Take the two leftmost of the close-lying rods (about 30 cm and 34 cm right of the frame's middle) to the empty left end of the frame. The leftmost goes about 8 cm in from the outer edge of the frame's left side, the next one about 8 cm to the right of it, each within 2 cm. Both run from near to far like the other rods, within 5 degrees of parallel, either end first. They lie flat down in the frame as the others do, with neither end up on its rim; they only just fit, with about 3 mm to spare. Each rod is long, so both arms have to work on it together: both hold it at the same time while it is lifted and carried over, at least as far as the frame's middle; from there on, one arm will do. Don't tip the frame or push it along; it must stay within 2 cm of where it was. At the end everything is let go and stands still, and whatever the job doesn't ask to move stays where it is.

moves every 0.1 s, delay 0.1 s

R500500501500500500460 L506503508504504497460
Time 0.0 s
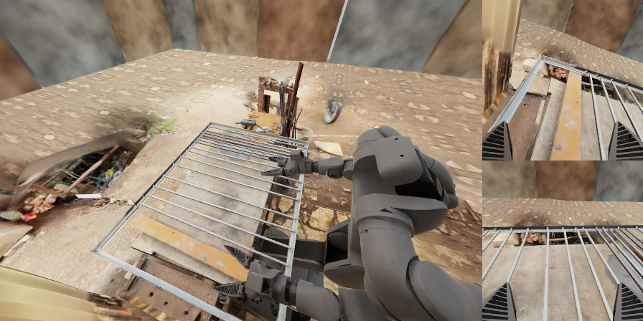C544 R526674415415536539542499591119e667633331 L475678293415539535524471593119e630631244

R500500501500500500460 L511505516508507495460
R498502507500500499460 L522509532513512490460e489507478
R496505513499500498460 L530512545516517485461e480515470
R492506525498499498460 L538516556515521482469
R490508535498499497482 L541514563515522481492
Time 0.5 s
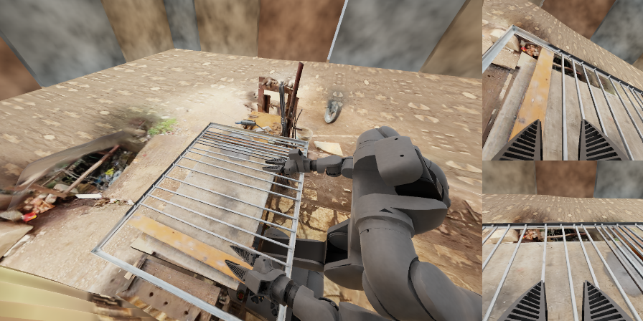C544 R526676421416539538541498591026e662641337 L488682310435544562535445576033e623638238

R487511544498499496500e465560547 L540512563511520481500e455547493
R485513548498499496500e462556558 L537510561508518482500e450551506
R484514551498498496500 L535510557504516484500
R484516552498498496500 L532508555503514486500
R483519556498498495500 L536510558500514485500e436524479
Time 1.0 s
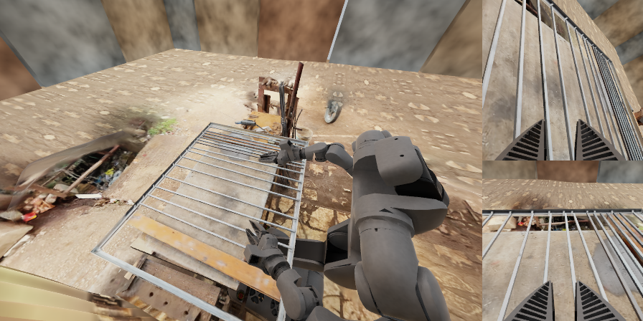C544 R521685445420548535539499592025e646663361 L507687341471548583532423555035e600657236

R483522560497498494500 L539512561499515484500e425519474
R483523560497498494500 L539515562497514484500e419517482
R482524558498498494500 L533516557495512486500
R483525552498499494500 L530511557495509488500
R483524546499499494500 L528508560495508490500e432514528
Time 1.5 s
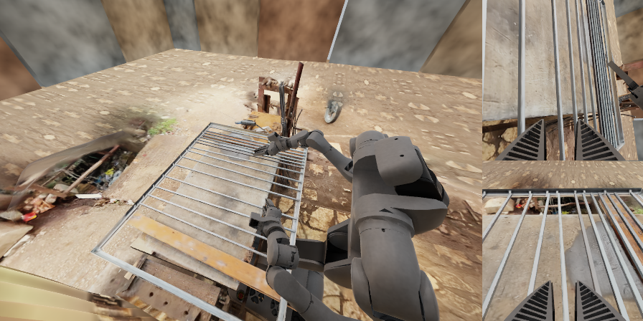C544 R514700472425559530537500593025e631668389 L530693372505554584523418552035e567667236

R483521539499499495500 L529505563496507491500e423506526
R484519534499499496500 L524510559494506493500
R487515526499499497500 L523510560495504495500
R490511521 L522508562496502496500
R493506513 L526506565497501497500e473500560
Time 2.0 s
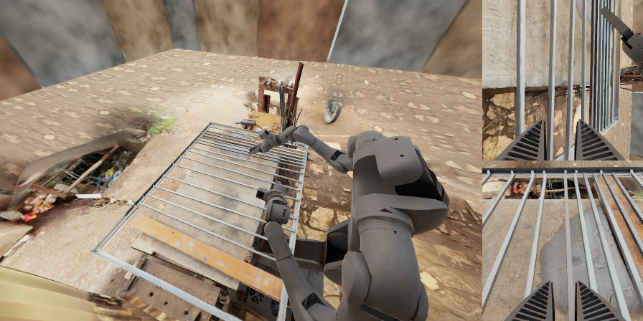C544 R507710486429565527535500594025e622666403 L550698404524558578517419556035e541670256

R496503506500500499500 L527506566498500498500e485498563
R498501502e500497506 L528506566500498500500
L531507567501497501500
L534507566502495502500
L534508564503493504500
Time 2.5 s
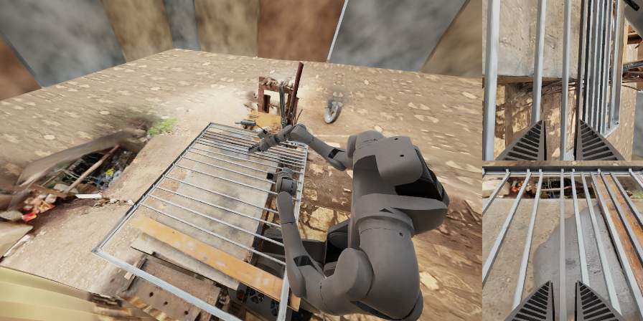C544 R506710488429565527535500594025e620664406 L566704436520560577516420558035e541669283

L531507554504493504500
L526507544505493504500
L518506533504494503500
L514505525503495503500
L507502514502497502500
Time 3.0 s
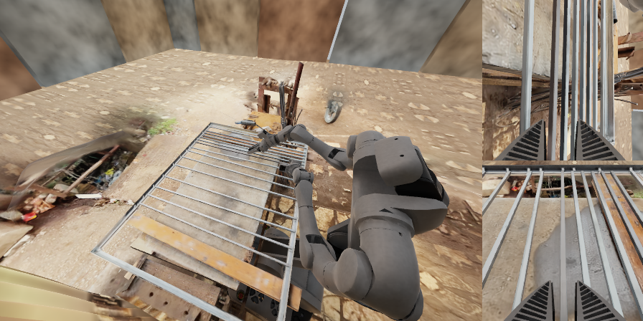C544 R506711488429565527535500594025e620664406 L577708456508556583517418554035e551666299

L503500505
hold
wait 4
R494508501499500496500
R489517502498500492500
R486517507499500495500 L500499499
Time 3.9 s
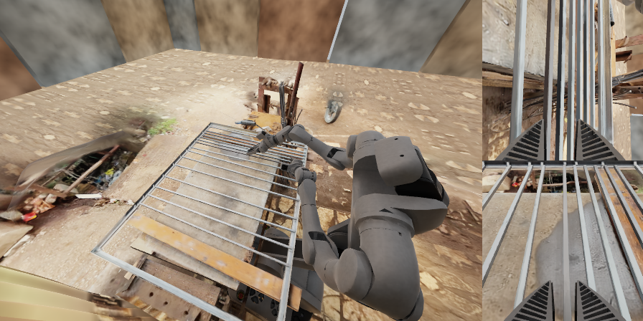C544 R504716486433570525534500594025e618664407 L578708457507555583516417554035e553665301

R487515511
R489513509 L500500499e492498502
R492510506 L500502498e490498502
R495505504 L497501499
R497501503
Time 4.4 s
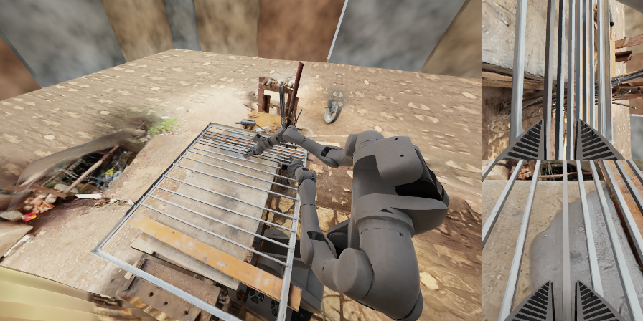C544 R500722489433570525534500594025e612664409 L578708457506555583517417553035e551665302

R499500502500501500476 L502500499
R500499502500501500476 L502500499
R500499501500500500490 L502500499
R500500501500500500490
R500499501500500500490
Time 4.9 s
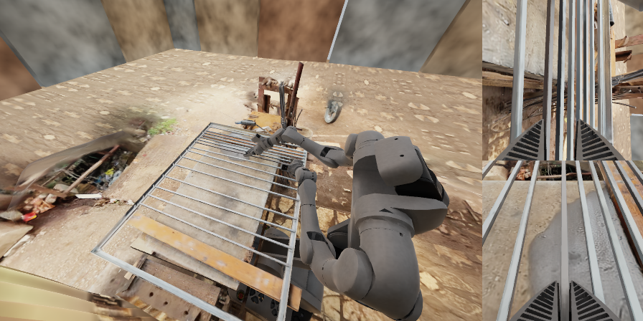C544 R500722489433570525535500594011e611664409 L578708457507555583517417553035e551665302

R498495502500500499490
R497491503499500498490
R497487503499500498490 Le493498503
R497485503500500498490 Le492497503
R498489500 L497505509
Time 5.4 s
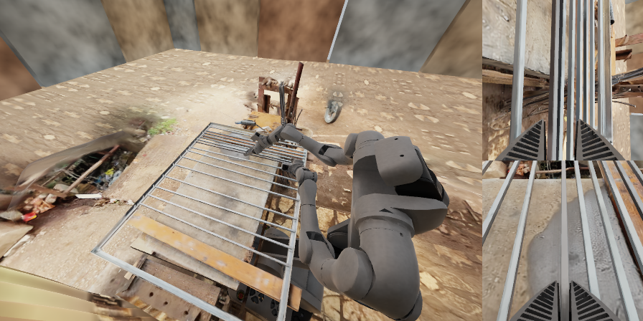C544 R500720490437573524535500593011e609662412 L578708457506555583516417553035e550664303

R498492500500499499490 L502511517
R498495500 L502511521
R497496500 L501509520
R498497500 L501505514500500499491
R498497500 L501501508500500499491
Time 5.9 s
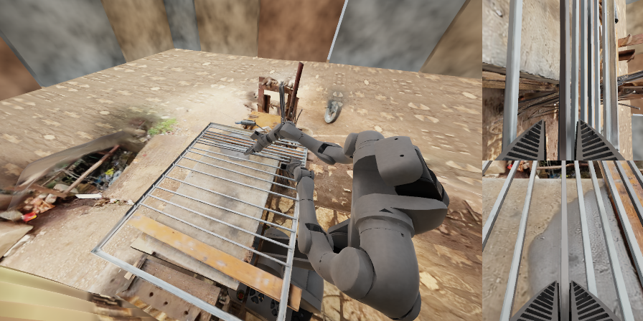C544 R500719490437574524535499594011e609661413 L578714464507556583516417554031e550660309

R498497500 L501498504500500500484
R498498500 L501498502500500500490e494496504
R499498500 L501499501501500500495e493497503
R499498500 L497500501
L498501500
